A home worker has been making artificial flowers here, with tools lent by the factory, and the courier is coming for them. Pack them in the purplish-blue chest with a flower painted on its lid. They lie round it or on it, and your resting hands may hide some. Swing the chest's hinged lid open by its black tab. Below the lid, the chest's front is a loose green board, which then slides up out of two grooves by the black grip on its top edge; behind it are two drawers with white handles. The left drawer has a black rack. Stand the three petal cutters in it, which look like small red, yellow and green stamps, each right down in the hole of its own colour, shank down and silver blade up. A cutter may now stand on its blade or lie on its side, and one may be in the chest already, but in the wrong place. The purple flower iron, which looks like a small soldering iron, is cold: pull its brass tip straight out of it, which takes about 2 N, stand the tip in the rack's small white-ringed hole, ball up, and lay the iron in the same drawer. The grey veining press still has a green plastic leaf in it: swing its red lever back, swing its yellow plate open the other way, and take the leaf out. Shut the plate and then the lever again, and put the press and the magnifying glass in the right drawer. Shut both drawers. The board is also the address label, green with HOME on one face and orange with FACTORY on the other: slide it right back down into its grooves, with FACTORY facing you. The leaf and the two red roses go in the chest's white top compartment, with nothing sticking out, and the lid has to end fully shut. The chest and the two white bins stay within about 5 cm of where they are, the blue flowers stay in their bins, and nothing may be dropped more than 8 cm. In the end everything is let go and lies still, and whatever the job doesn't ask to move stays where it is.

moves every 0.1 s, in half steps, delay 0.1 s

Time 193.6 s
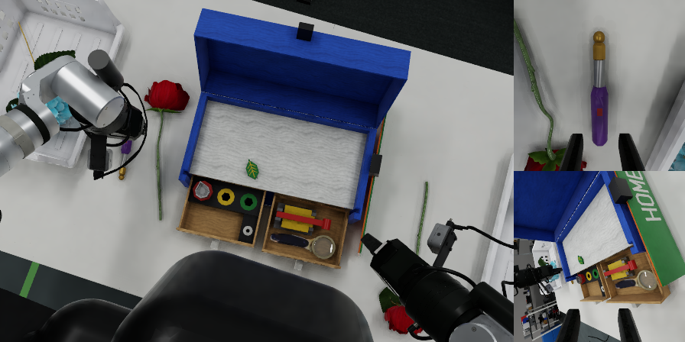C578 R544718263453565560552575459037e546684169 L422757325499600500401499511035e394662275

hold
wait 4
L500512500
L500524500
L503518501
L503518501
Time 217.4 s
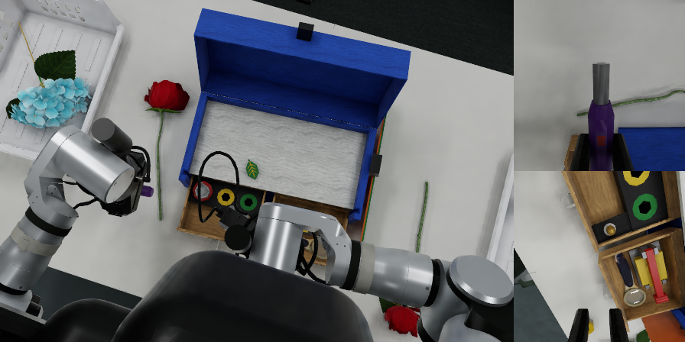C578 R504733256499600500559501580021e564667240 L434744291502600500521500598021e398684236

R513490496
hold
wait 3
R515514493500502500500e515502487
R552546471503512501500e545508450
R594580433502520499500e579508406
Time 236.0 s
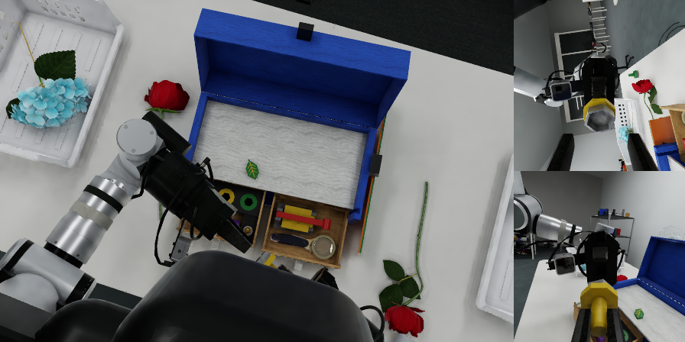C578 R502714251424493565565488575016e587664212 L493713261576508436503599515052e416688247

L509502489e478492511
L512504484e473490515
L509506481
L510504484
L510502486
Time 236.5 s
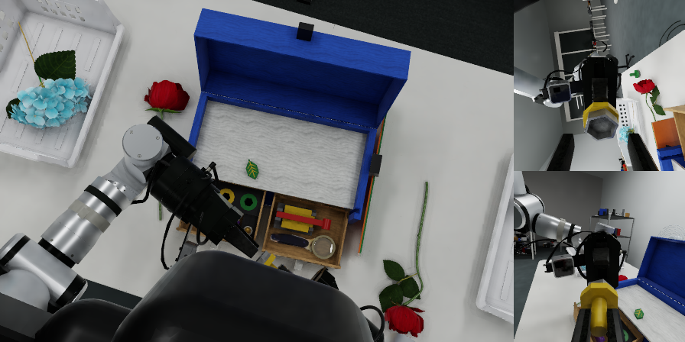C578 R502714251424493565565488575016e587664212 L495713259576508436503599515052e413687248

L508502487e490496507
L508502487e487494511
L505506488
L505504490
L507502489
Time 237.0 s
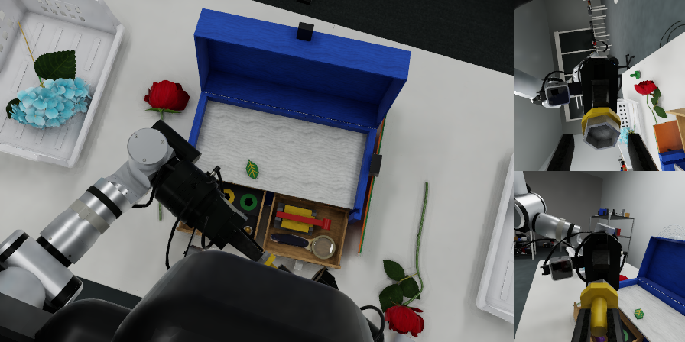C578 R502714251424493565565488575016e587664212 L497713258576508436502599514052e412687249

L507502489
L507502487
L507504487
L508504487
L507502487e495498506
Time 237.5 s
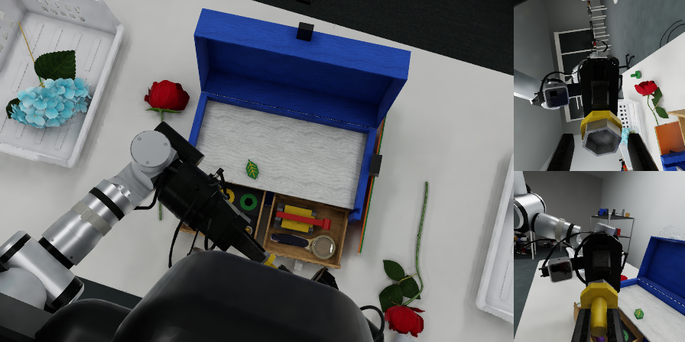C578 R502714251424493565565488575016e587664212 L499713257576508436503599515052e412687249

L507502487e495498506
L505504488
L507502489
L505502490
L504502492498502501460
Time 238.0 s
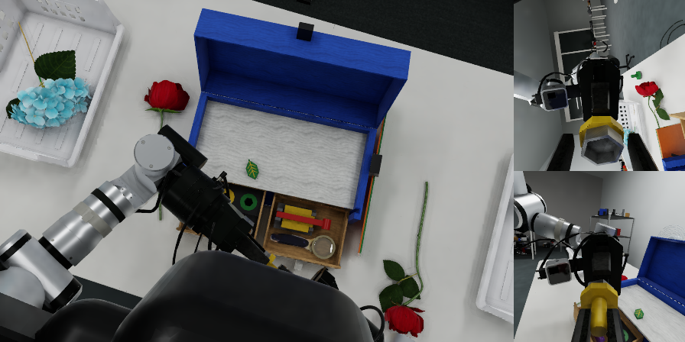C578 R502714251424493565565488575016e587664212 L500713255576508436502599515052e412687249

L502502493498502501460
L502502493498502501461
L502502493500502500461
L502502493500502500461
L502500493
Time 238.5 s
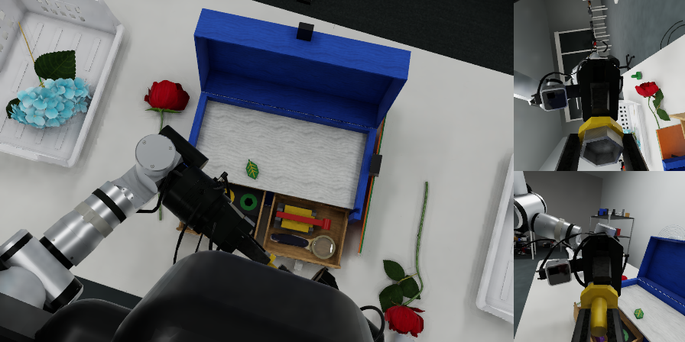C578 R503714251424493565565488575016e587664212 L500713255576508436502599514039e412687249

L500500494
L500500494
L500500494
L500500494
L501500496
L501500496
L500500494
R499500503500500500523 L500500494
R499500503502500499523 L501500496
R501500502503500501518 L501502496
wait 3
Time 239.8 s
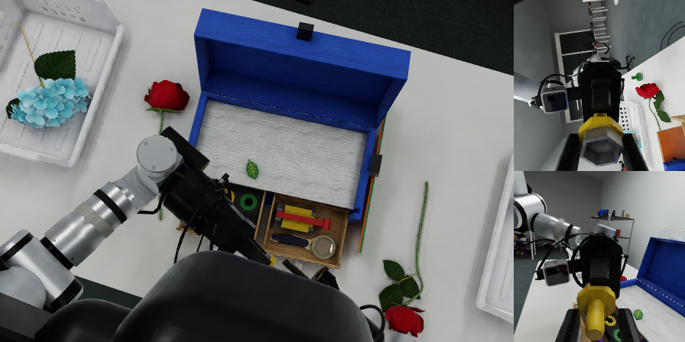C578 R503714251424492565565487575037e587664212 L500713254576507435502599514039e413687249

hold
R506500494
R513502489
R517504486
R515504487e511496463
R515504487e511496457
R520506490
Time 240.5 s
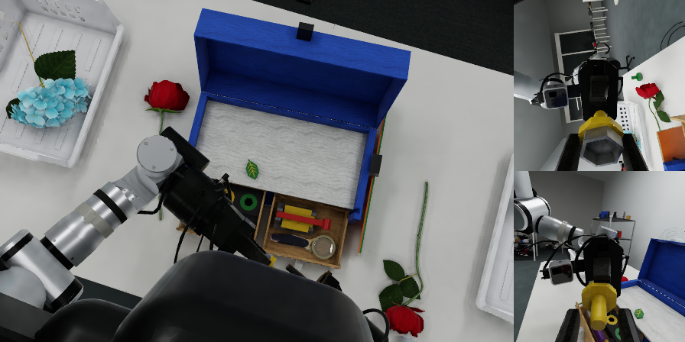C578 R505714249424491564565487575037e588663208 L500713254576507435502599514039e413687249

R513506489
R510502493
R510502493e507496468
R510502493e508496464
R515506493
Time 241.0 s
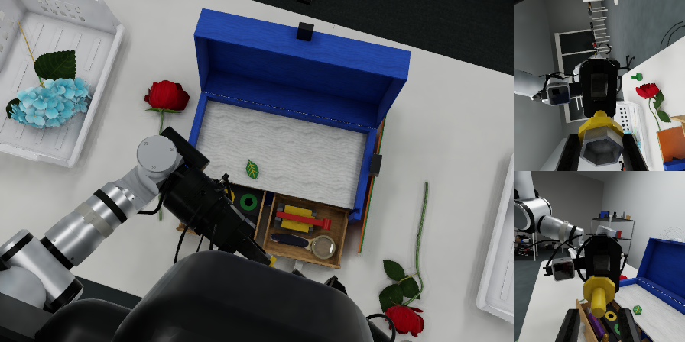C578 R507714247424491564565487575037e589663203 L500713254576507435502599514039e413687249

R510504493
R509502495
R508502493
R508502493e505496482
R510502491e504496480
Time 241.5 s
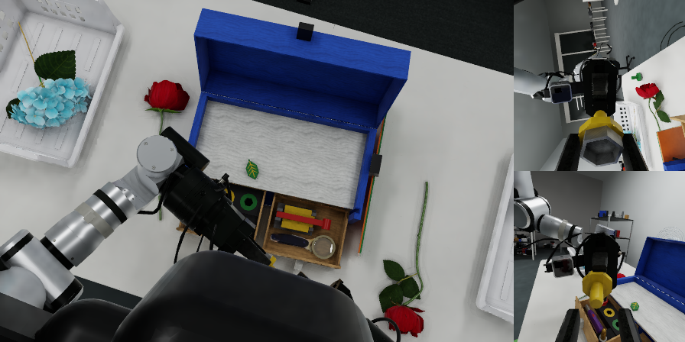C578 R509715246424491564565487575037e589663200 L500713254576507435502599514039e413687249

R510504493
R510504493
R509502495
R507502496
R503502497
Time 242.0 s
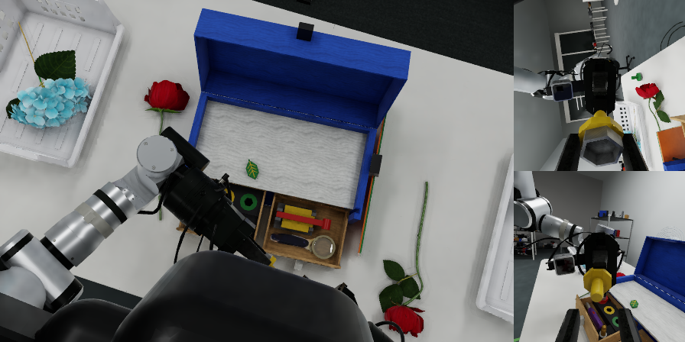C578 R511715245424491565565487575037e590662198 L500713254576507435502599514039e413687249

R503502497
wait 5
L501504497504504501490e499498504
L503514489521514502490e502494518
L503530482544528501490e504488539
L496546482565542500490e505480557
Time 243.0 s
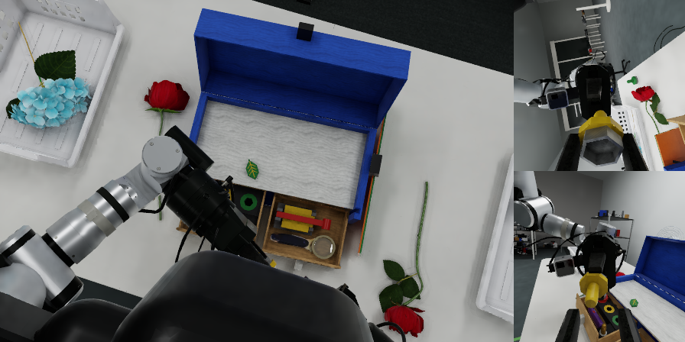C578 R511715244424492565565487575037e590662198 L500717252569519430504595529039e413685254

L486560490580554500490e508472571
L473570508591566496490e511462581
L461574535597576495490e512454584
L451570564597582495490e512446584
L448558588592586494490e511438581
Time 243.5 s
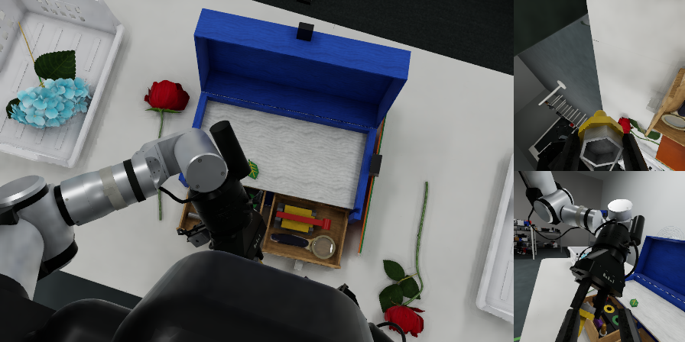C578 R511715244424492565565487575037e590662198 L492737256526575440544546577039e415676271

L445542605587586496490e506434573
L450526614577582499490e503434564
L459510609565574500490e504438553
L469498596553562502490e502446541
L477492574539546503490e501458529
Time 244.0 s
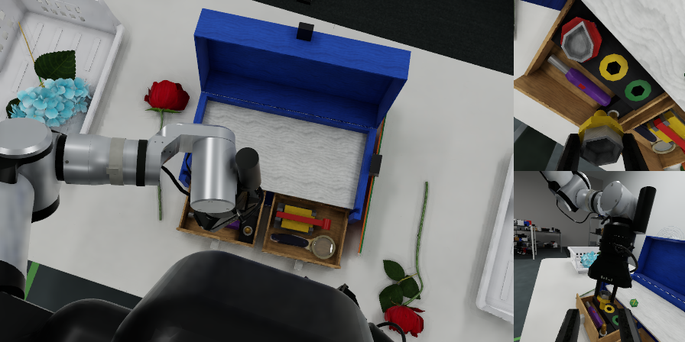C578 R511715244424492565565487575037e590662198 L480744282501600491591503542039e417662285

L489492545521528502490e499474517
L496494520508510500490e500488508
L502496506
hold
hold
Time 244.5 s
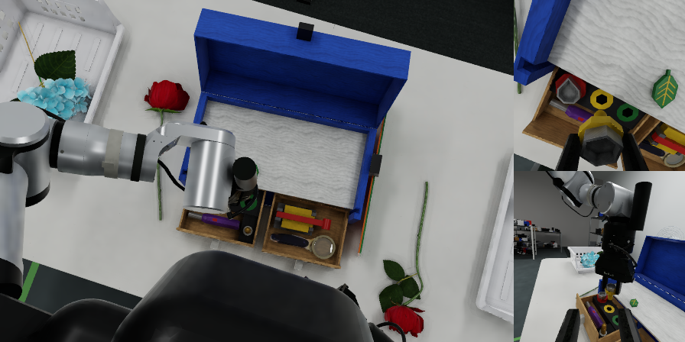C578 R511715244424492565565487575037e590662198 L478743288500600500595500531039e417658288

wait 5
L500504500
L499510498
L499516498
L499516496
L499514498
L499514498
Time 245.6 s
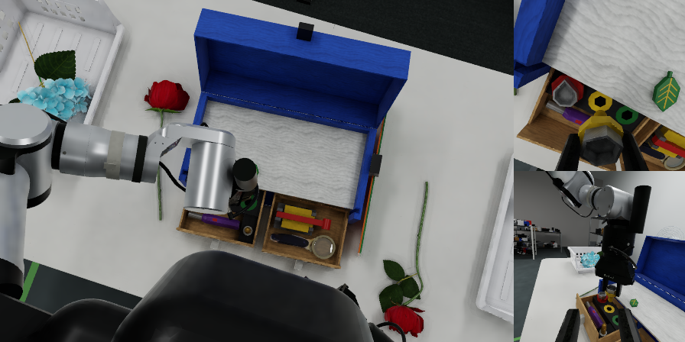C578 R511715244424492565565487575037e590662198 L479745288501600500595499531039e417659288

L499510498
L499510498
L499510498
L499510498
L499510498
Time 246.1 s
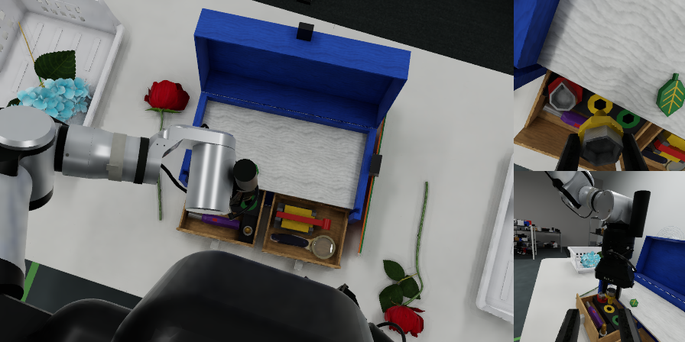C578 R511715244424492565565487575037e590662198 L479747288501600500595499531039e418660287

L499510498
L499512498
L499510498
L499510498
L499510498
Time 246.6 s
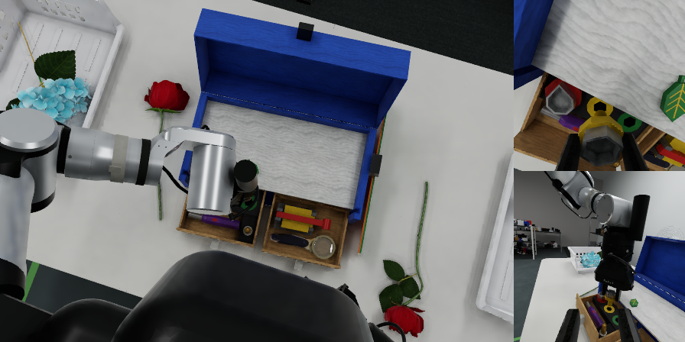C578 R511715244424492565565487575037e590662198 L479749288501600500595499531039e418661287

L497510499
L497510499
L499510498
L499508498
L499504498
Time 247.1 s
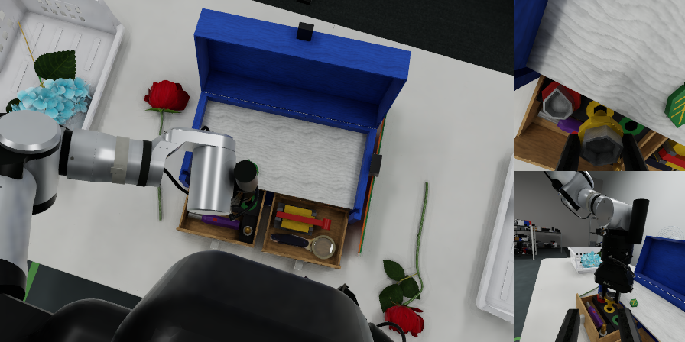C578 R511715244424492565565487575037e590662198 L479751288501600500595499531039e419661286

hold
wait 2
L499506498
L499508498
L499508498
L500504500
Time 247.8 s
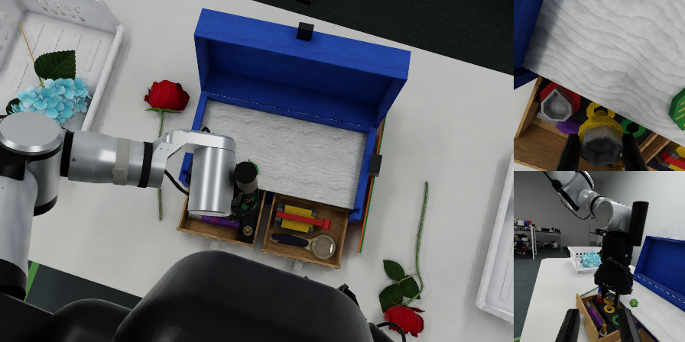C578 R511715244424492565565487575037e590662198 L478752288500600500595500531039e419662286

L500504500
L500504500
L500506500
L500506500
L499506498
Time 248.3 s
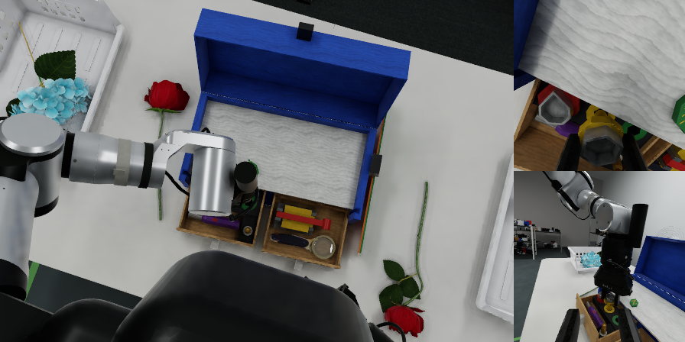C578 R511715244424492565565487575037e590662198 L478753288500600500595500531039e419662285

L499506498
L500506500
L500508500
L499508498
L499508498
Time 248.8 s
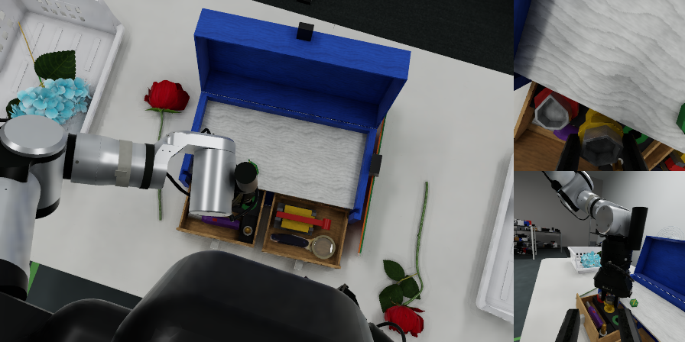C578 R511715244424492565565487575037e590662198 L479755288501600500595499531039e420663285

L499508498
L500508500
L500508500
L499508498
L499508498
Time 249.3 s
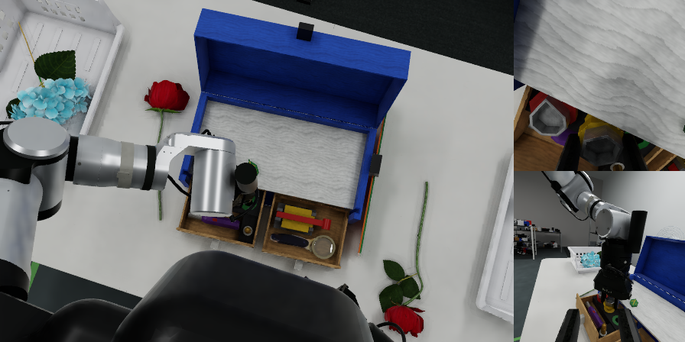C578 R511715244424492565565487575037e590662198 L479756288501600500595499531039e420664284

L499508498
L500508500
L500508500
L499506498
hold
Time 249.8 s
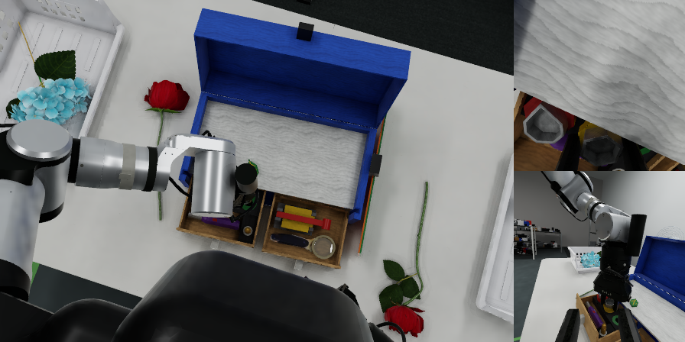C578 R511715244424492565565487575037e590662198 L479758288501600500595500531039e421665284

hold
hold
L500500500500500500514
L500500500500500500506
hold
hold
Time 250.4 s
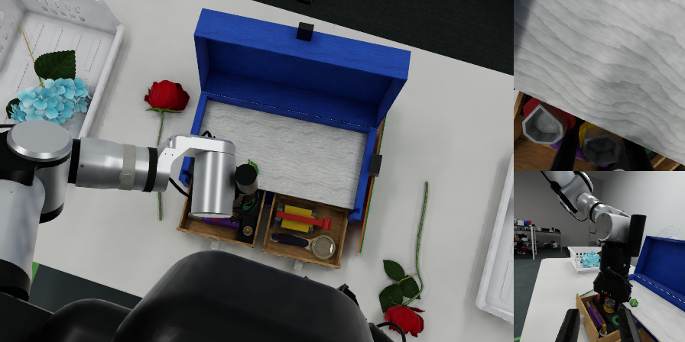C578 R511715244424492565565487575037e590662198 L478758288500600500595500531045e420664284

hold
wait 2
L500480500
L500460500
L505454503
L510456505
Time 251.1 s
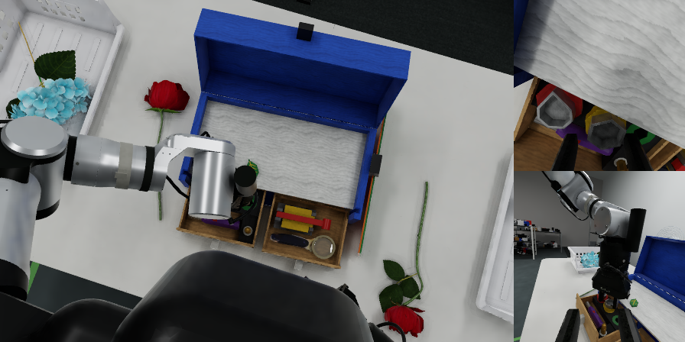C578 R511715244424492565565487575037e590662198 L478753286500600499595500530045e419663285

L515462500
L520464496
L524466490
L529468487
L521480493
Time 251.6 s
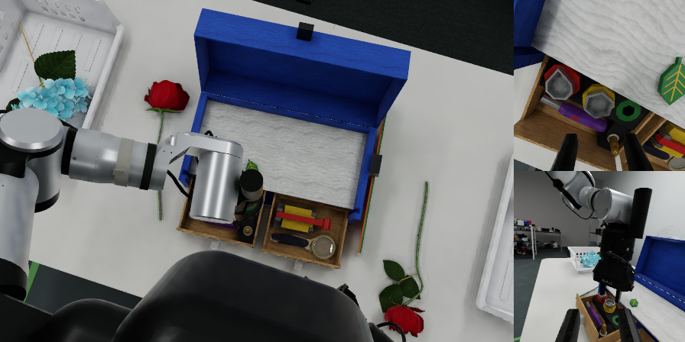C578 R511715244424492565565487575037e590662198 L481746284499600500595501531045e420661287

L513490500
L506494505
L506494505
L506494505
L506494505
L503496503
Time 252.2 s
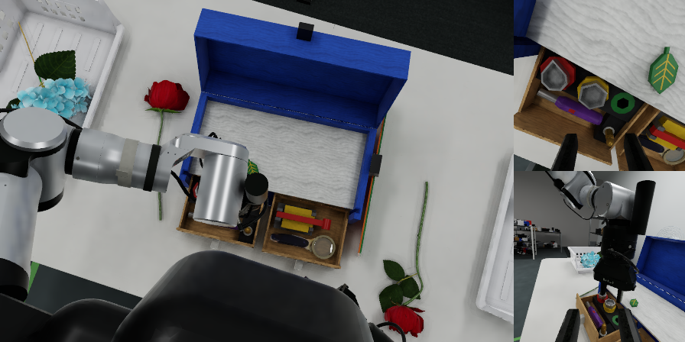C578 R511715244424492565565487575037e590662198 L483745283500600500595500531045e421661287

L503498501
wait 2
R500498506498502501500e500498500
R501490525497508505500e498502501
R505480549496516514500e494508500
R510472570496524522500e487516500
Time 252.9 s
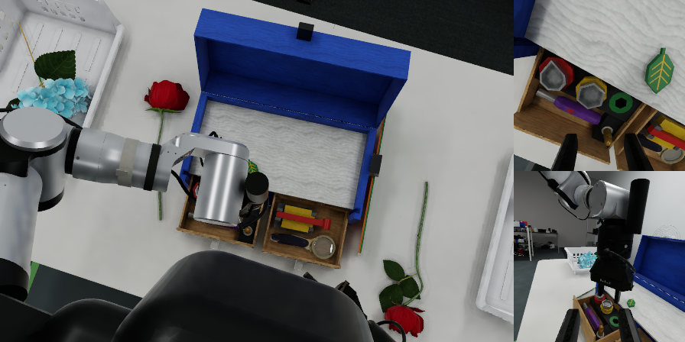C578 R512714249428490569570492571037e589663198 L483744284500600500595500531045e421660287

R515464588494532529500e483522499
R523458600492538534500e481524500
R535454604492542540500e479526498
R550452606492544549500e474528498
R564454604492548553500e472530496
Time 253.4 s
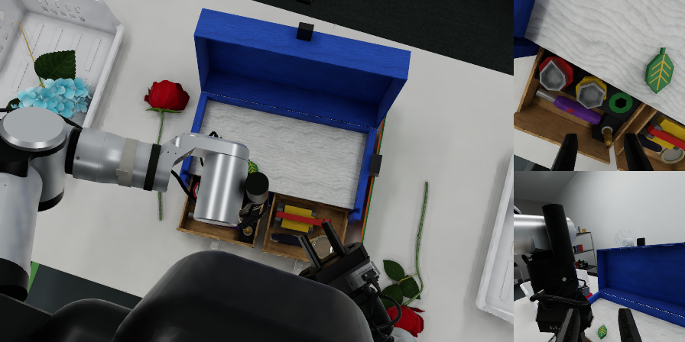C578 R521704275463478590588523542037e585668198 L483744284500600500595500531045e421660287

R579458597489550558500e471530494
R589466583491550564500e469530495
R598476570492550568500e467530494
R600488557493548569500e466530492
R601498540494548569500e466528492
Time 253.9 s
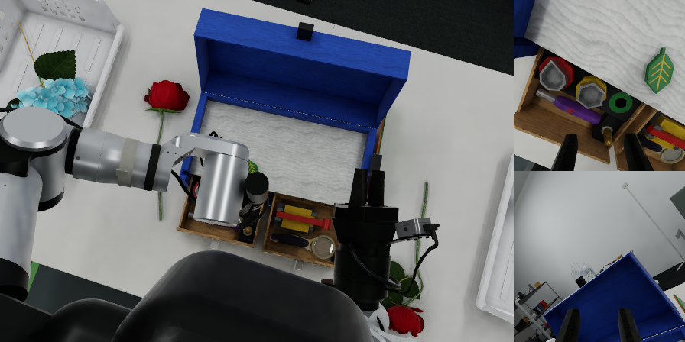C578 R546697296519482597569573499037e577675196 L483744284500600500595500531045e421660287

R598508524494546569500e465526490
R590518512496544568500e467524489
R580526500500540565500e468522491
R567530493501538563500e470518491
R557532488501534556500e472516490
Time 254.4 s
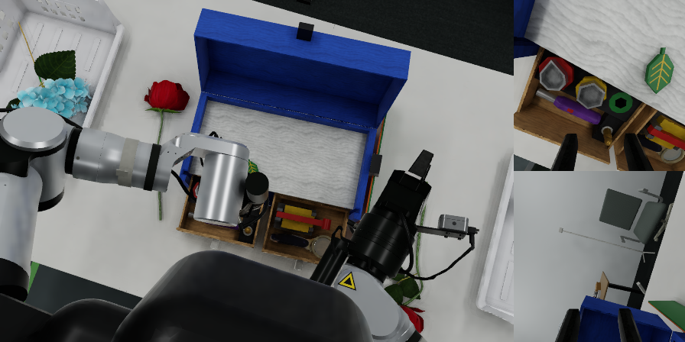C578 R569702298558510581511597480037e570681194 L483744284500600500595500531045e421660287

R544528486501530550500e474514491
R534528483501526544500e479512492
R523522486503520535500e483508493
R515516489503514524500e487506493
R508508493502508514500e491504497
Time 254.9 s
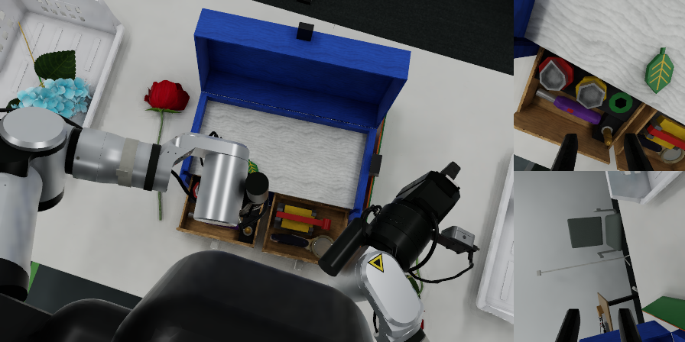C578 R578709295566531569473595483037e565683192 L483744284500600500595500531045e421660287

R503504497500504506500e496502499
hold
hold
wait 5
R505504496501502502500e499500498
R520518483499510511500e496502493
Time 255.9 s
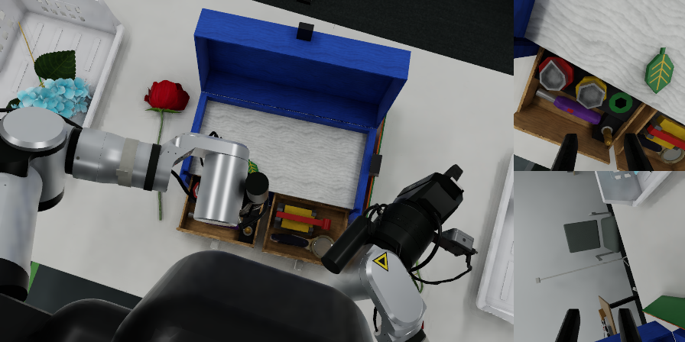C578 R578709294566533567469594484037e564684191 L483744284500600500595500531045e421660287

R539540465495522523500e489504485
R553558443494534533500e481506479
R561572422495544544500e476508472
R562586399493552550500e472506465
R558592377494560554500e468506460
